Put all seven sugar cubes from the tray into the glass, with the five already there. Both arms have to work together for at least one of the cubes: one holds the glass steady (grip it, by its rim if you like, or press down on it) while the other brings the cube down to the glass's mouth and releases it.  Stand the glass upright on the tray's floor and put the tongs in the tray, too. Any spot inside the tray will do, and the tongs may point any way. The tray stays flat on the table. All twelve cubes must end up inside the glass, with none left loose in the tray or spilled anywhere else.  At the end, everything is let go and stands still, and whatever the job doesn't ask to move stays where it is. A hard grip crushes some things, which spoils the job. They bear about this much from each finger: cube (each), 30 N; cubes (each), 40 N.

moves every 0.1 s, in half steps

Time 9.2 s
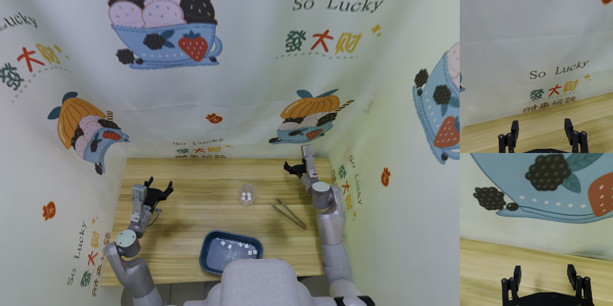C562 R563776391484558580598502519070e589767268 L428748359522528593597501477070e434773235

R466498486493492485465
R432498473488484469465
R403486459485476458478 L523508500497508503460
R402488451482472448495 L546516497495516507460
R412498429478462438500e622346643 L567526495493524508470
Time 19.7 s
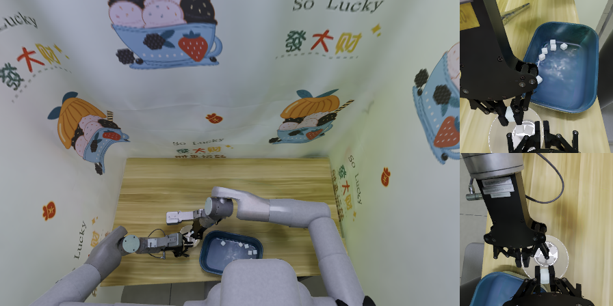C562 R455784316454588487488509599012e562725315 L455790307575565513511507401005e386691246

hold
hold
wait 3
R492510499
R484520500
R489526496
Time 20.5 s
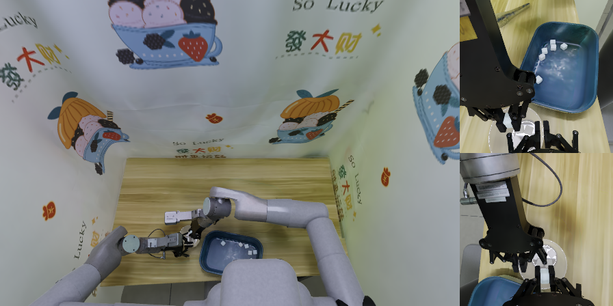C562 R453785316454588487488508599012e561725315 L455790307575565513511507401005e386691246

R496528495e494490502
R500518497499500498514e498488504
R503506507502500499509
R500500503500500500505
hold
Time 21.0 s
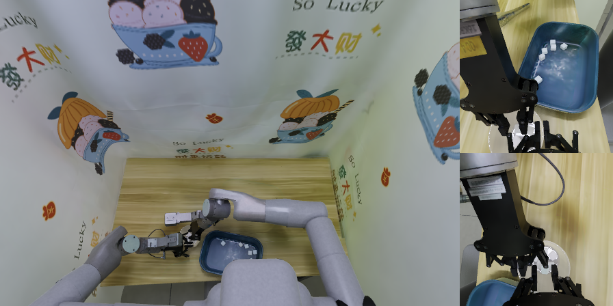C562 R452788316454588487488509599021e560724315 L455790307575565513511507401005e386691246

hold
hold
R506476501500500500506
R510452502500500500506
R546458509
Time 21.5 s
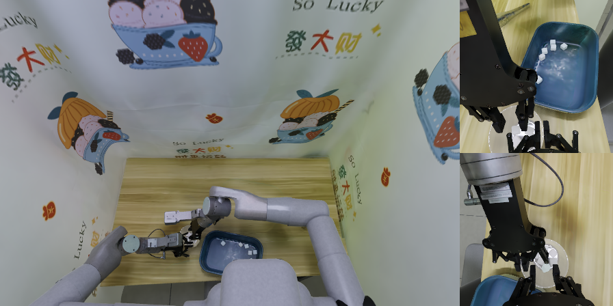C562 R454783316454588486488509599026e563722315 L455790307575565513511507401005e386691246

R582478516e582464516
R617498499e615474506
R632502479
R600520468508482494500
R564536474514464489500
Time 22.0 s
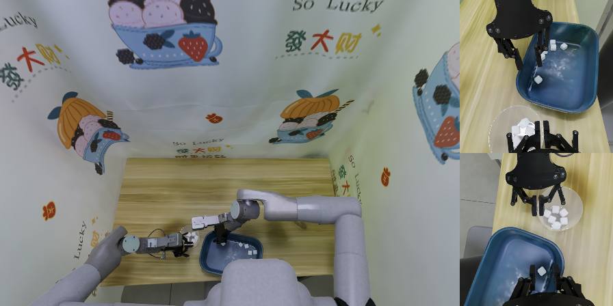C562 R478784312457589486479506598027e583715316 L455790307575565513511507401005e386691246

R535534490523450484500e474414518
R523530497526444482500e448412518
R514532504529440482500
R510538502527440483500
R507544502526440482500
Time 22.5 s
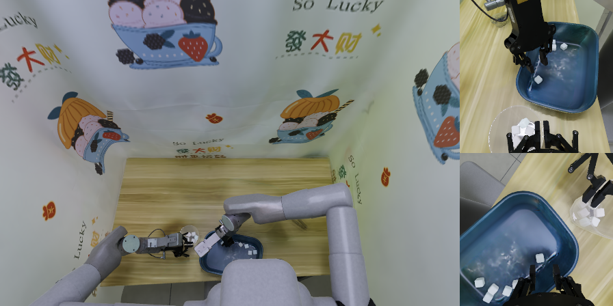C562 R483794310478597490433492574027e571699319 L455790307575565513511507401005e386691246

R504546502528440480500
R501538502523450484500e442496495
R500528500517460489500e461510496
R499518496506480495500
R501508494
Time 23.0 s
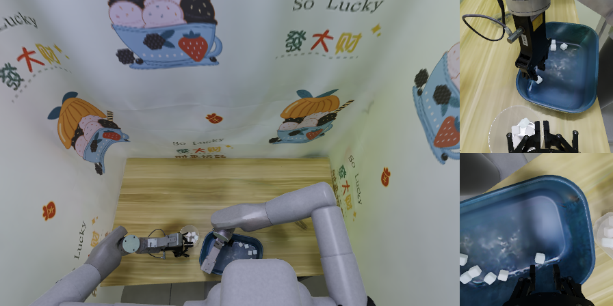C562 R484801311490599500411491545027e559697319 L455790307575565513511507401005e386691246

hold
hold
hold
R500522497
R500544497
R502546496
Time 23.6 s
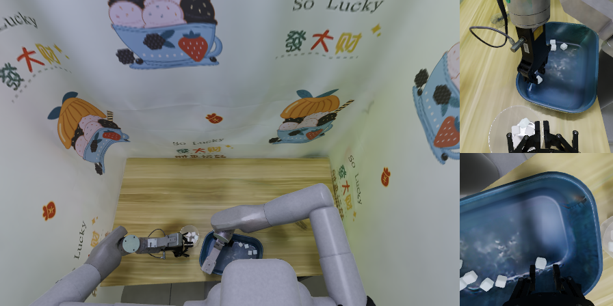C562 R484806311490599500411491545027e558700318 L455790307575565513511507401005e386691246

R502538496e507550499
R499528498e513550500
R499524493
R500514497498504501492
R500506500500502500492
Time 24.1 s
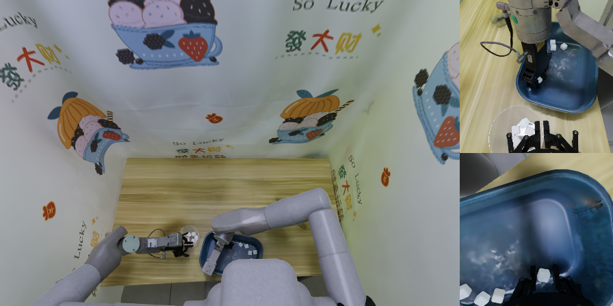C562 R483812310490599499411491545024e559707318 L455790307575565513511507401005e386691246

R501502502500500500487
R501502502500500500491e509516498
R500502500500500500493e509516498
R500502497498502501493
R502500499500500500493
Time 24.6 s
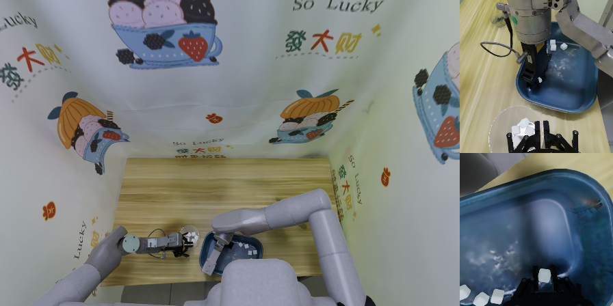C562 R483812311489599499411491545018e561709318 L455790307575565513511507401005e386691246

R503470500496510501490
R503440500491520505490
R497430505484540513504
R498438507478558518500
R499444506475562520490e587554490
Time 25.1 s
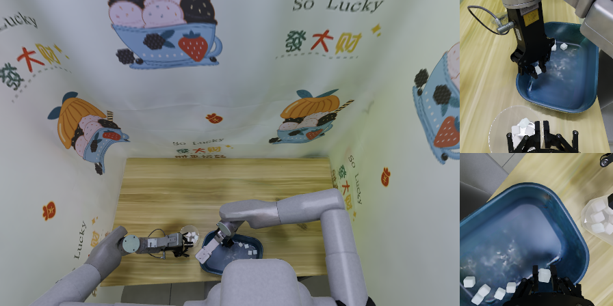C562 R483798311479597491432492573018e571711318 L455790307575565513511507401005e386691246

R501444502474562518490e583564482
R497448500472564520504
R493450503472562520500
R483456514474556518490
R473460524477550516490
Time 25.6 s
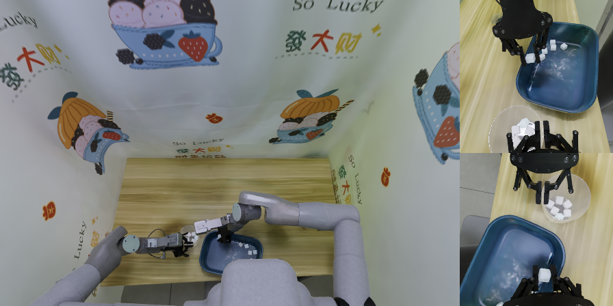C562 R481786313460591487477504597018e586726313 L455790307575565513511507401005e386691246

R429478533486528508504e449522500
R386494540495506504500e394480524
R374496519504498502490
R382496490
R421516479500498500504
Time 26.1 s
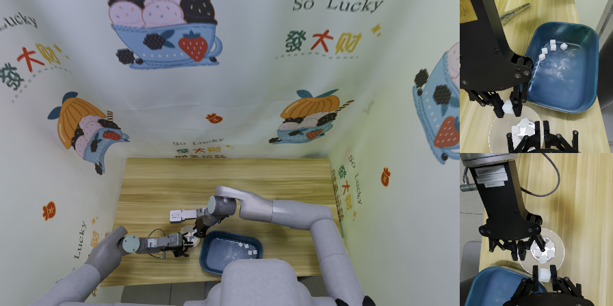C562 R456785317455588487488508599018e564728314 L455790307575565513511507401005e386691246

R459534487e463500496
R489526499500500500490e490496500
R498506504
R498496504501500502504
R498498504
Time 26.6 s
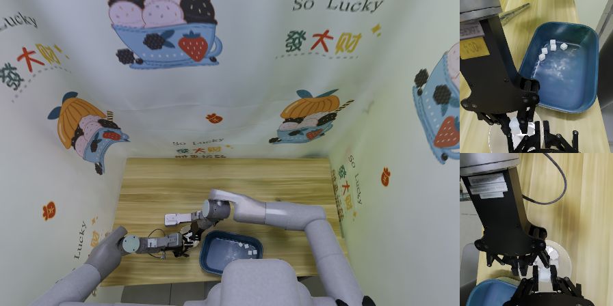C562 R452789316455588487488509599018e560728313 L455790307575565513511507401005e386691246

R498498504500502500490
R500498503
R498498501500500500504
hold
R500500500500500500490
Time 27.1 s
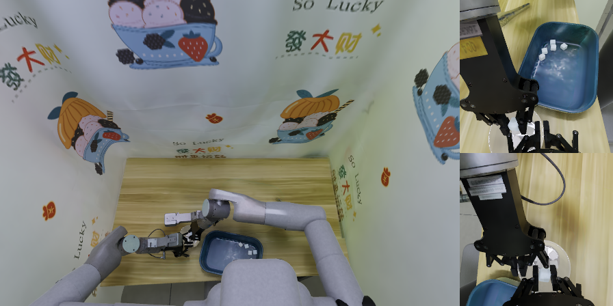C562 R452789316455588487488509599018e560728313 L455790307575565513511507401005e386691246

hold
R501500502500500500504
R501500502500500500514
R500498500500500500506
hold
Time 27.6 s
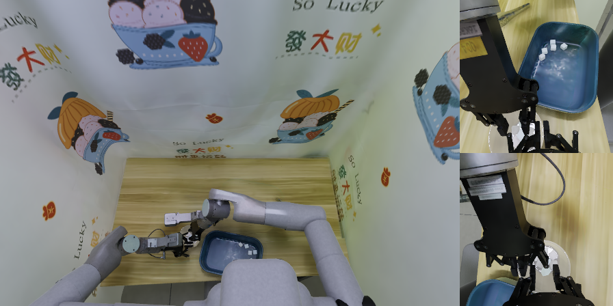C562 R452788316455588487488509599025e560728313 L455790307575565513511507401005e386691246

hold
hold
hold
hold
R504476502
R510452502
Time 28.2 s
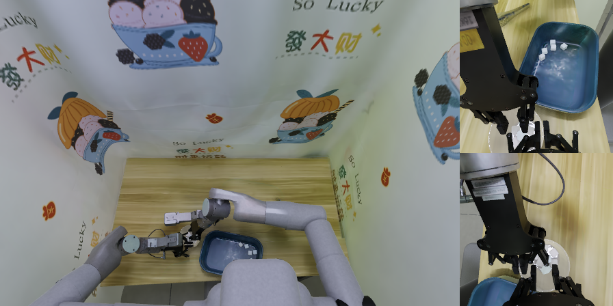C562 R453787316455588487488509599024e560728313 L455790307575565513511507401005e386691246

R547460514
R583480523
R615506513e619476507
R632518492e634480495
R624536475506494495500
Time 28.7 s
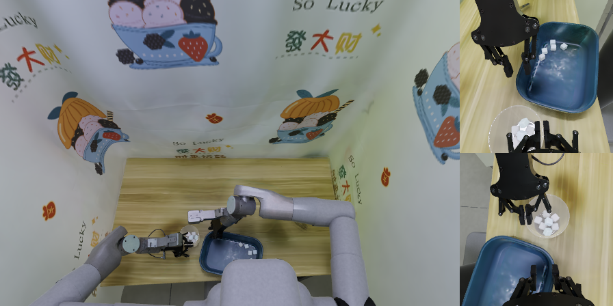C562 R476784316455588487487508599024e581721315 L455790307575565513511507401005e386691246

R602544461509488492500
R572540462519470482500
R552534479529456472500
R538526490535450470500e441396535
R538528490536448468500e429400526
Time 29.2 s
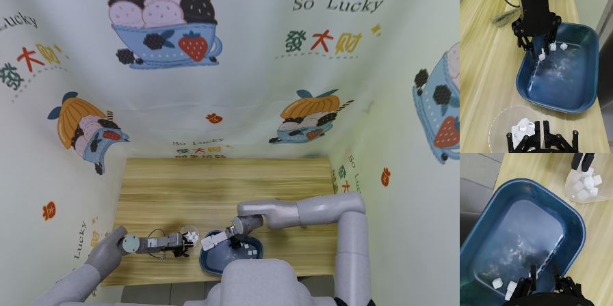C562 R491793310473596494461495592024e585710317 L455790307575565513511507401005e386691246

R543530496538446467500
R543534493535446467500
R533528494529456472500
R525522493524464478500
R513512497512480490500
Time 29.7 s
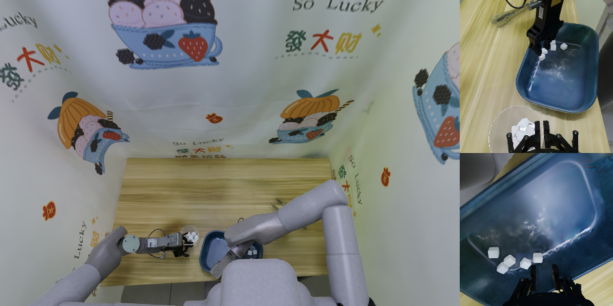C562 R501801309497599517424487564024e567695319 L455790307575565513511507401005e386691246

R505504496502494496500
hold
hold
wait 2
R499522498
R497542500
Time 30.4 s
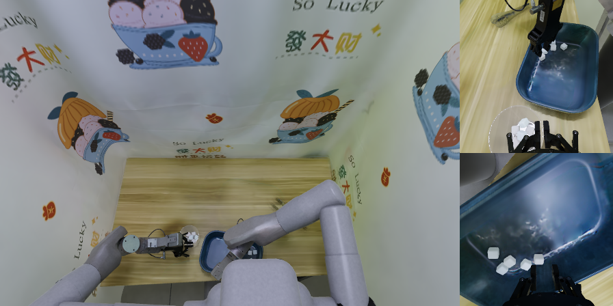C562 R501803309498598518423487563024e565696319 L455790307575565513511507401005e386691246

R500546497
R501540494
R499530496
R499524496
R499514498500500500493
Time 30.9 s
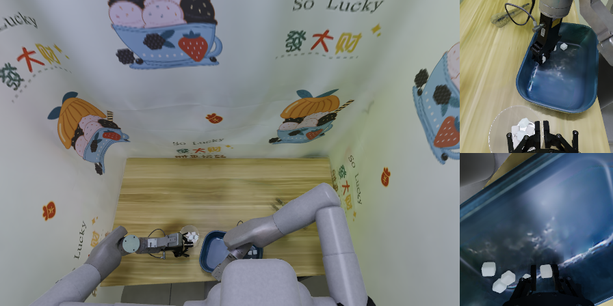C562 R501811309498598518424487563023e564701319 L455790307575565513511507401005e386691246

R500508497500500500493e507518499
R499504498500498500490e508516501
R502504496498500501493
R502504496498502501495
R500502497500500500495
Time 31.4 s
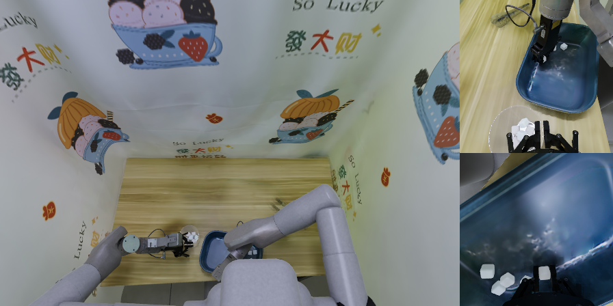C562 R501811309498598518423487563016e564703319 L455790307575565513511507401005e386691246

R502502496500500500495
R502502496500500500505
hold
hold
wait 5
R497472497494508505500
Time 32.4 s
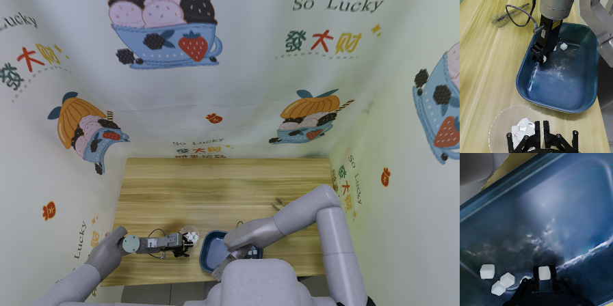C562 R501811309497599517424487564016e566704319 L455790307575565513511507401005e386691246

R495442497488516510500
R486434508479534522500
R483440511470548529500
R482446509465554533500
R482448507465554533500
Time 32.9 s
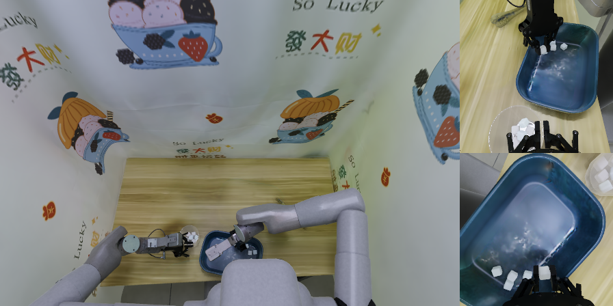C562 R496796309478597497454492588016e585708317 L455790307575565513511507401005e386691246

R482454509464554532500
R482458512464554532500
R468458536473542524500e533530481
R458456557481528515500e494498502
R416460565495514507500
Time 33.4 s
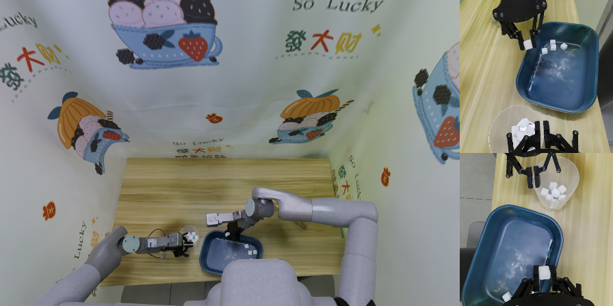C562 R487784317455588486488509599016e593717313 L455790307575565513511507401005e386691246

R382470554
R361484509
R357492481
R380504465e386500502
R408514469e412494496
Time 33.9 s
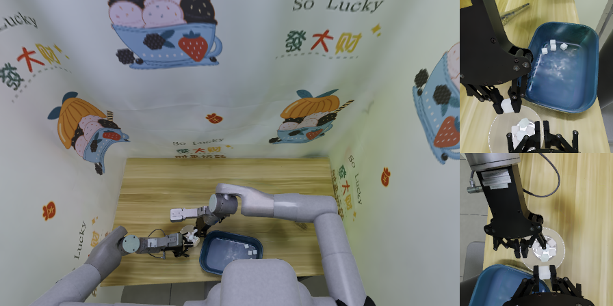C562 R456783317454588486489510599016e565718317 L455790307575565513511507401005e386691246

R454530491
R482542497
R500532500
R500512497
hold
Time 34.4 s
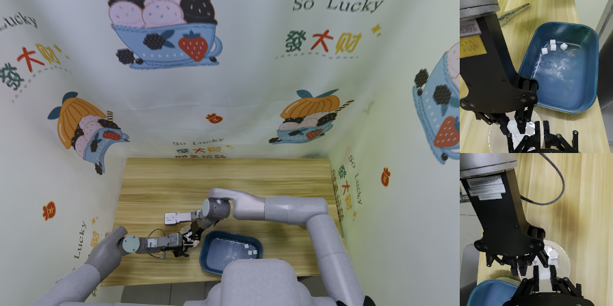C562 R452788316455588487489509599016e560719316 L455790307575565513511507401005e386691246

hold
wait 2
R501500502501500502514
R501500502500500500506
hold
hold
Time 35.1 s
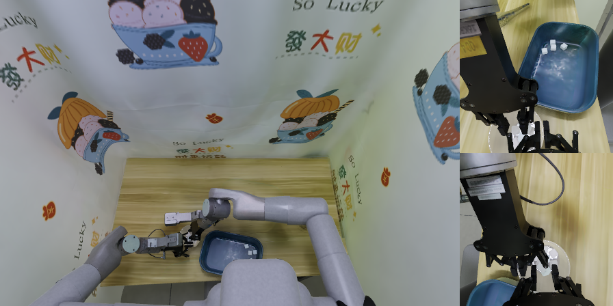C562 R452788316454588487489509599023e560719316 L455790307575565513511507401005e386691246

hold
hold
hold
R504476502500498500506
R508452501500498500506
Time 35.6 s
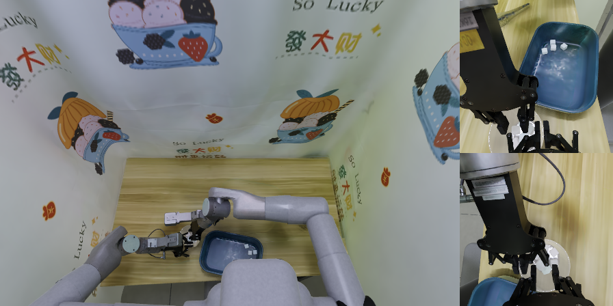C562 R453787316455588486488509599024e560718316 L455790307575565513511507401005e386691246

R545458515
R581478525
R617496537
R634500539e626458497
R636512509e628468484
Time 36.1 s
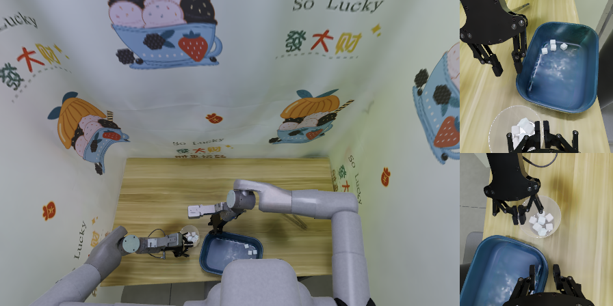C562 R473782320454588485487510599027e580711318 L455790307575565513511507401005e386691246

R629520481
R591532453503486495500
R557540447507472492500
R533530458510454487500
R531524478515442483500
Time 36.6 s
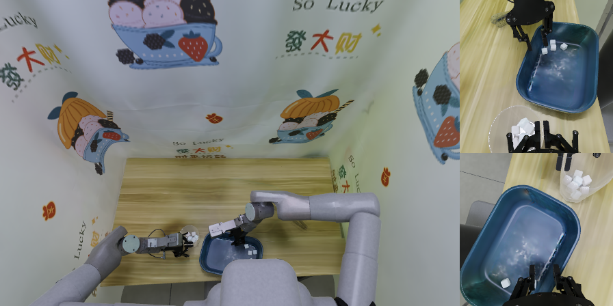C562 R495790311465592481463505593027e592705316 L455790307575565513511507401005e386691246

R526520494519438482500
R531524493518438481500
R533526494518438481500
R535528495518436481500
R535528495518436481500
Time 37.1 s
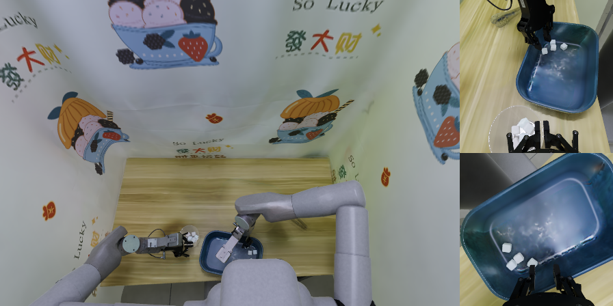C562 R503797308492598484418503558027e578693319 L455790307575565513511507401005e386691246

R537528496518438481500e450486502
R530522496513448484500e463498502
R520518489507460487500
R512510493504478492500
R503504497500494497500
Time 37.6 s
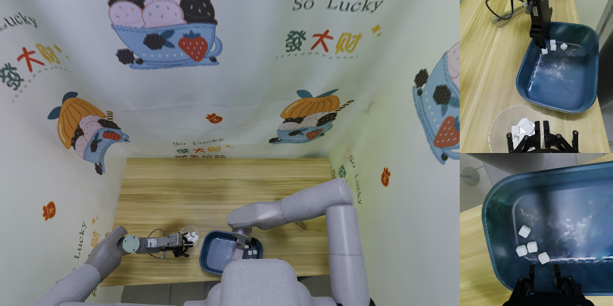C562 R509801308507599493404509527027e569691319 L455790307575565513511507401005e386691246

hold
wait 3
R502522496
R503542495
R502544493
R499536496e505544503
